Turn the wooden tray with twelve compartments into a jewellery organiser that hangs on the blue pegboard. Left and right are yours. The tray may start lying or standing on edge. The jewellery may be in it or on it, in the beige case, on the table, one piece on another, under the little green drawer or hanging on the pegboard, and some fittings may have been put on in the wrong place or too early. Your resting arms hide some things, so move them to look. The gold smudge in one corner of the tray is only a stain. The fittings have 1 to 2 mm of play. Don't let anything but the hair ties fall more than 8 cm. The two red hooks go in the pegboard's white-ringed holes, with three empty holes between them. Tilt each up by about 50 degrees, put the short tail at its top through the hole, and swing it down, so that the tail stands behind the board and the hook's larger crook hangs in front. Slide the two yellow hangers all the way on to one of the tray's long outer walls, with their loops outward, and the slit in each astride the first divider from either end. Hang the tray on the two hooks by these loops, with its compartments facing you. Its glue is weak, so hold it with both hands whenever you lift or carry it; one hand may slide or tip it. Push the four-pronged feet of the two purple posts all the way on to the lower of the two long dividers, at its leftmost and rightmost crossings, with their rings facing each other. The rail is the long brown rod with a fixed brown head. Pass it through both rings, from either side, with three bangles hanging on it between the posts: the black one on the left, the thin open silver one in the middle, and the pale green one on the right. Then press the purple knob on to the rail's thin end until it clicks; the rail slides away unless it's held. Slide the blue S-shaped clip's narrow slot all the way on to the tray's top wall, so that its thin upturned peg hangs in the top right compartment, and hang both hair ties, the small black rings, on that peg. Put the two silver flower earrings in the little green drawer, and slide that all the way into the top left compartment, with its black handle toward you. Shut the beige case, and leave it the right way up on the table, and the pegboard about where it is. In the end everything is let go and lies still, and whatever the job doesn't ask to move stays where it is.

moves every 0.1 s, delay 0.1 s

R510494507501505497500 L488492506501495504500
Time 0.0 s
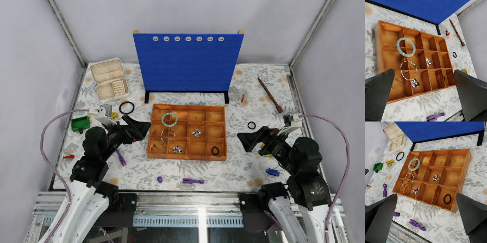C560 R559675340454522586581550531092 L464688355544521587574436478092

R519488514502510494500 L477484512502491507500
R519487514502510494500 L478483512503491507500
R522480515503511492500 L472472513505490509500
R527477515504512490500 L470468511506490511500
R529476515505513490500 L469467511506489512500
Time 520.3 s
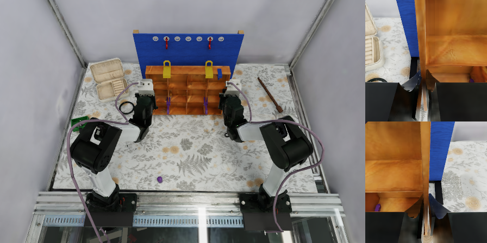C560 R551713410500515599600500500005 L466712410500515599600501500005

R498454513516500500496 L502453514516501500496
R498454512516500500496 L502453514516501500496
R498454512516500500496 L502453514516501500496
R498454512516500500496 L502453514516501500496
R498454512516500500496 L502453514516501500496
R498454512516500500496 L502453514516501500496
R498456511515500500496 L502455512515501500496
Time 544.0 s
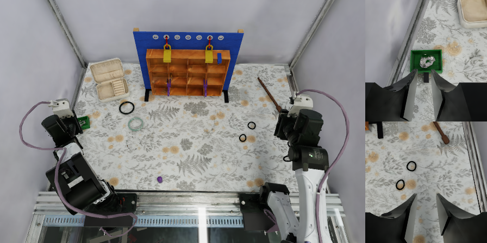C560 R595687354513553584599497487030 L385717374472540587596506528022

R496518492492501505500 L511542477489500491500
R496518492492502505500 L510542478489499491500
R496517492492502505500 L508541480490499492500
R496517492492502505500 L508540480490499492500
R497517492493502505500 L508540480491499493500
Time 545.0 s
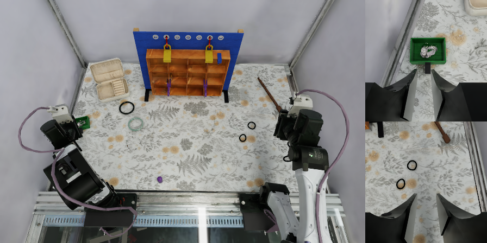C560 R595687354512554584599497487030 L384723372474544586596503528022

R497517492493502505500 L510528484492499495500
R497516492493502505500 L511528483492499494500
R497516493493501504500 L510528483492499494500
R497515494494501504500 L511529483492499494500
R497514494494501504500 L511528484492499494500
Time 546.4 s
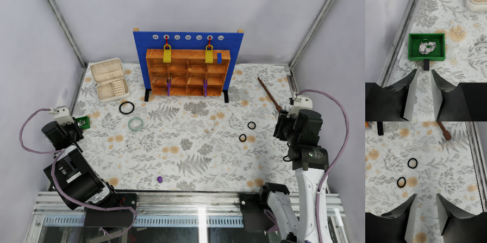C560 R595688354512555582599498486030 L385725370474546585596502528022

R497512494495501503500 L507520488494499496500
R497512494495501503500 L507520488494499496500
R497512494495501503500 L507520488494499496500
R498512494495501503500 L506517490494499496500
R498512494495501503500 L503512493496499497500
R498512495495501503500 L501508495497499498500
R498511496496500502500 L501506496
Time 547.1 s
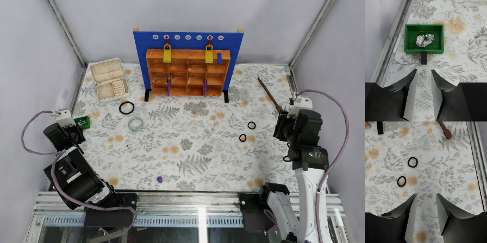C560 R594688353512556582599499486030 L387728368475549584596500528022

R498510496496500502500 L501506496
R498510496496500502500 L500505496
R498510496496500502500 L499509500
R498510496496500502500 L498511502
R498510496496500502500 L497512505498500499500
R498509497497500502500 L496507507
R498508498497500502500 L494503509
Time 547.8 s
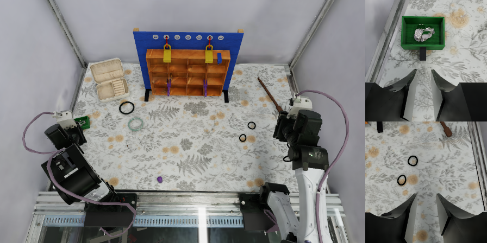C560 R594689353512557581599500486030 L387734368477553581596498528022

R499507499 L493500510
R499507499 L492499511502499503500
R499506499 L493496511502499503500
R500505499 L494493510502499503500
R500505499 L494491509503500503500
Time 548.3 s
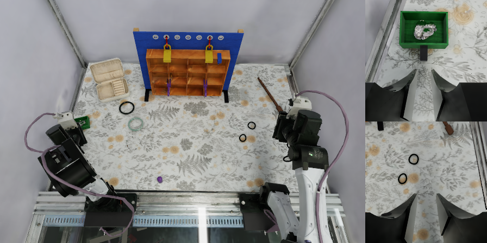C560 R594690352511558581599500486030 L387737369477555581596498529022

R500505499 L495490509503500503500
R500505500 L495490509503500503500
R500505500 L496490509502500503500
R500505500 L495491509502500502500
R500505500 L495491509502500502500
R500505500 L496491509502500502500
R500505499 L496491509502500502500
R500504500 L496490509502500502500
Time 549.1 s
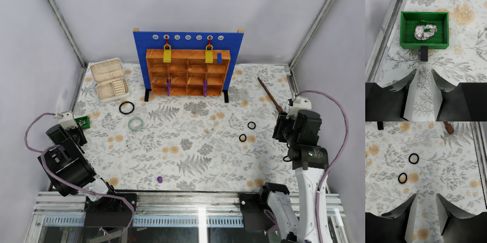C560 R594690352511559580599500486030 L386737369477554581596498529022

L495490509502500503500
L495490509502500503500
L495490509502500503500
L495490509502500502500
L495490509502500502500
L496492508502500502500
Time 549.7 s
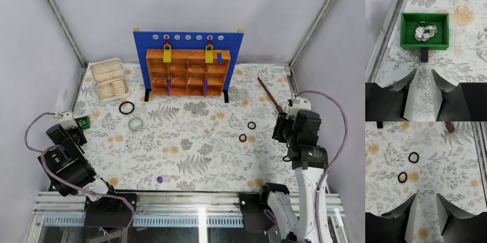C560 R594691352511559580599501486030 L386736370477553581596499528022

L498495505
L498495505
L498495505
L498495505
L498495505
L498495505
L498495505
L498496504
L499498502
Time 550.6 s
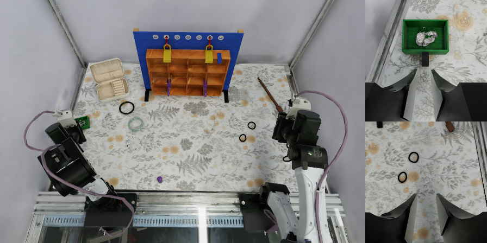C560 R594691352511560580599501486030 L385734371476552582596499528022

hold
L498505505
L497509509
L496511511
L496508511
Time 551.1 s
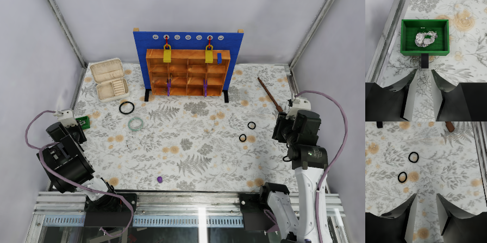C560 R594691352511560580599501486030 L386738372477554581596499528022

L494502511503499502500
L494500511504499502500
L495500511503499501500
L496501510503499501500
L496501510503498500500
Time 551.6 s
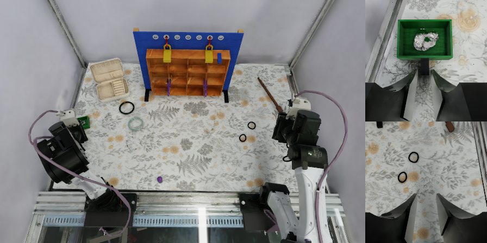C560 R594691352511560580599501486030 L384741375477554581596500527022

L496500508503498500500
L497499506
L497496504
L498497503
L499497502
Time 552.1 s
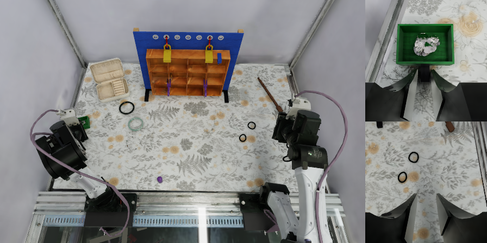C560 R594691352511560580599501486030 L384742376476553582596501528022

L499498502
L499498502
L499498502
L499498502
L499498502
L499498502
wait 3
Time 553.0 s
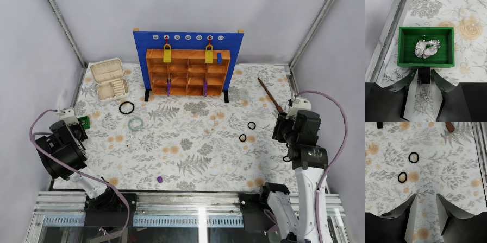C560 R594691352511559580599501486030 L383741377476552582596500529022

hold
L500500500500500500478
L501500500500500500478
L500500500500500500488
L501501499499500500489
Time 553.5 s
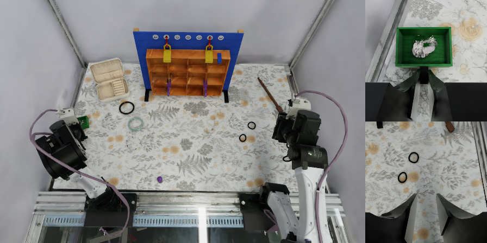C560 R594691352511559580599501486030 L383741377475551582596500529012

L501501499499500500489
L501501499499500500489
hold
L501501498
L501501498
L501501498
L501501499
hold
L501501499
L501501499
L501501498
hold
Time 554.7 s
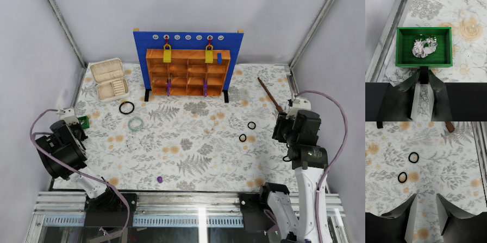C560 R594691352511559580599501486030 L383741377475552582596500529012

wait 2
L501491499
L501482499
L510469508499502499490
L518457519500503500490
L528459525499504500490
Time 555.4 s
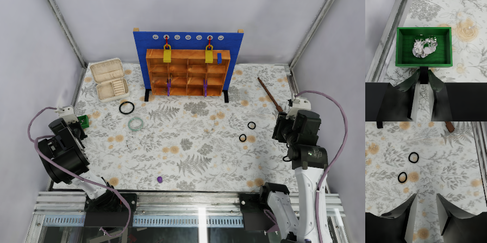C560 R594691352511559580599501486030 L385734379477552582596500527012

L533469522497503498490
L533482515495501497490
L533488511494500496490
L533485511495499497490
L533480513497499498490
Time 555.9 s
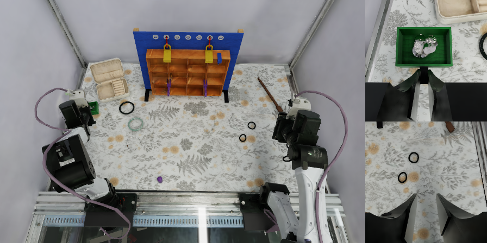C560 R594691352511559580599501486030 L400725389484555582598500519012

L534477512499499499490
L534477511500499500490
L535478509500499500490
L535478508500499500490
L535477507500499500490
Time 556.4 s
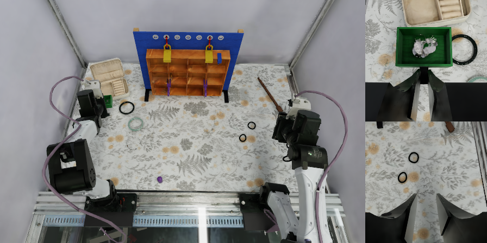C560 R594691352511559580599501486030 L417718395488557581599501514012

L534476505501499500490
L535476503501499500490
L535476501501499500490
L536476501501499500490
L536476499502499500490
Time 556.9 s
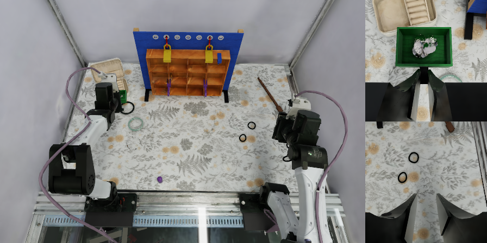C560 R594691352511559580599501486030 L434712397493558581600501508012

L535476497502499500490
L534476496503498500490
L533474495503498500490
L533473494504498500490
L533472493504499499490
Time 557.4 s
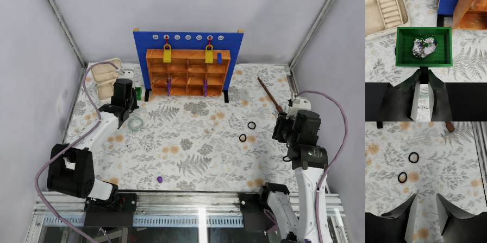C560 R594691352511559580599501486030 L451705396497557582600502502012

L532472492504499499490
L532472491504499499490
L531472491504498500490
L531473493504498500490
L527475496504498500490
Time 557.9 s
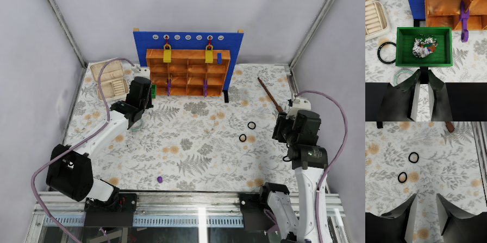C560 R594691352511559580599501486030 L468696392502554584600502497012

L521481499503498500490
L516489501501497500490
L509496501500497501490
L503499507500497501490
L498500511500497501490
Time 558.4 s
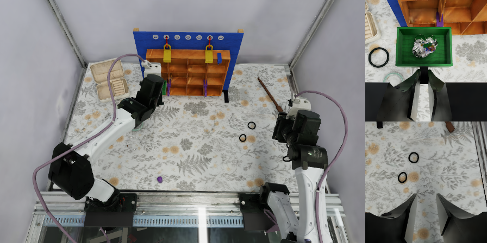C560 R594691352511559580599501486030 L477690392504551586600501495012

L497499514500496501490
L496499515501497501490
L496498514501497501490
L495498514
L495497516
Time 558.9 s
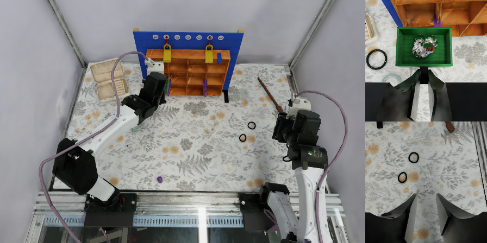C560 R594691352511559580599501486030 L478690395504552585600501495012

L495497514
L494498511
L495498508
L494498507
L495498507
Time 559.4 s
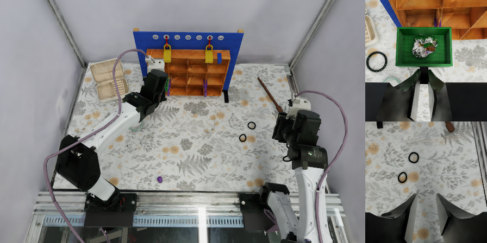C560 R594691352511559580599501486030 L478690397503552586600501496012

L495498507
L495497507
L495498507
L495498507
L495498506
L494498507
L494498507
L495498506
L495498506
L495498506
L495498506
L495498506
L496498506
L497498505
L499498503
L499498502
L499497502
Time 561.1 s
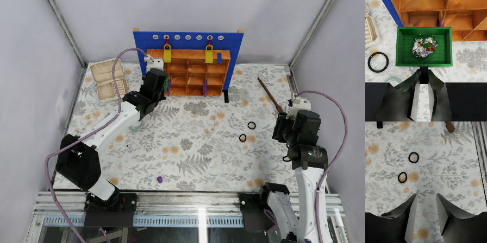C560 R594691352511559580599501486030 L477690398502552586600502497012

L499497502
L499497502
L499497502
L499497502
L499496506
L499496509
L499496511501499499490
L500498509
L501499508
L502498508500500499490
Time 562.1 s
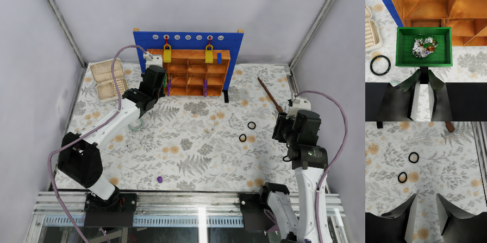C560 R594691352511559580599501486030 L476689401500551586600502499012

L502499507
L502500505
L502502501
L502502500
L502502499
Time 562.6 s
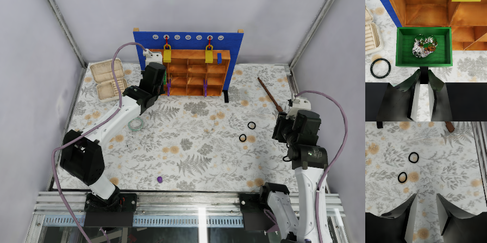C560 R594691352511559580599501486030 L476688403500550587600501500012

L502502499
L503502499
L502502499
L502502499
L502502499
L502502499
L503502499
L502502499
L502502499
L502502499
L501502499
L501502499
L501502499
L501502499
L501502499
L501502499
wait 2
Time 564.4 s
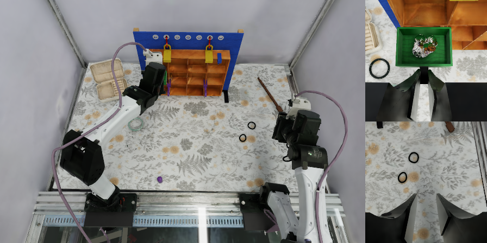C560 R594691352511559580599501486030 L477688403501551586600501498012

hold
L500501503
L500502506
L500501509
L500500509
L500497506
L500497503
L500496502
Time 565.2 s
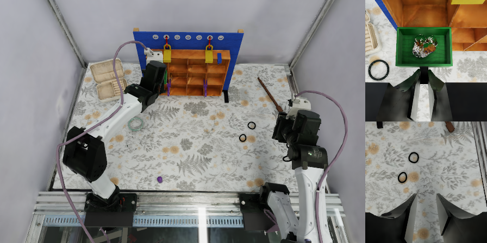C560 R594691352511559580599501486030 L477690406501552586600501499012

L500496502
L500496502
L500497501
L500497501
L500498501
L500498501
L500498501
L500498501
L500498501
L500498501
L500498501
hold
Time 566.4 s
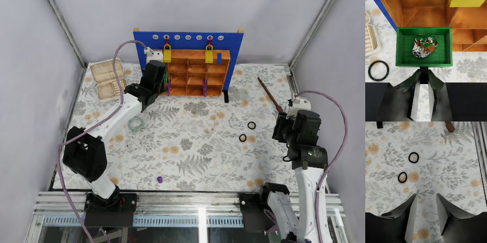C560 R594691352511559580599501486030 L477689406501551586600501498012

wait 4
L499500503
L499500506
L500500506
L500500506
L501499506
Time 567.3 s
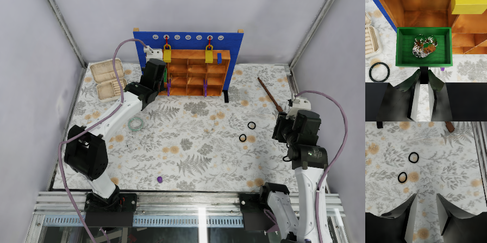C560 R594691352511559580599501486030 L476689408500551586600501499012

L501499505
L501499506
L501500506
L501500505
L501500506
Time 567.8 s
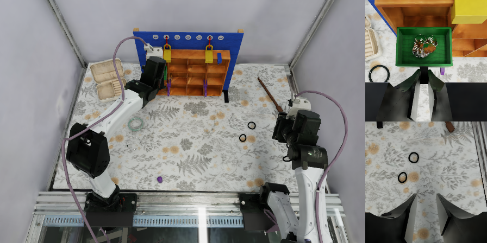C560 R594691352511559580599501486030 L476688411500551586600501499012

L501501506
L501501507
L501502507
L501502507
L501501506
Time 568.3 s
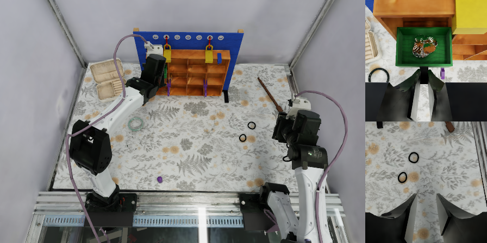C560 R594691352511559580599501486030 L476689413500551586600501499012

L501501507
L501500508
L501500508
L501501508
L501501507
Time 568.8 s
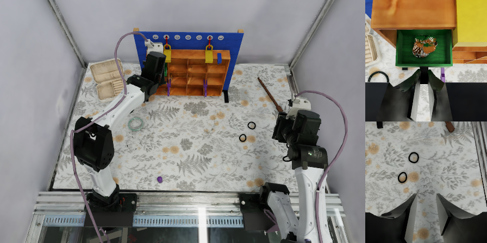C560 R594691352511559580599501486030 L476689416500551586600501499012

L501501506
L501501507
L501501507
L501501508
L501501508
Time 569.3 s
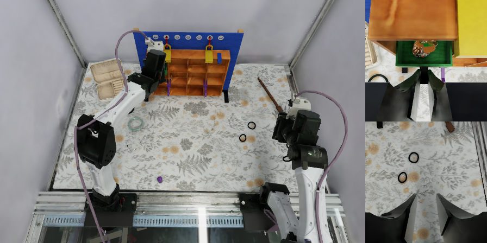C560 R594691352511559580599501486030 L476690419500551586600501499012

L501501508
L501501508
L501501508
L500501507
L500500500500500500490
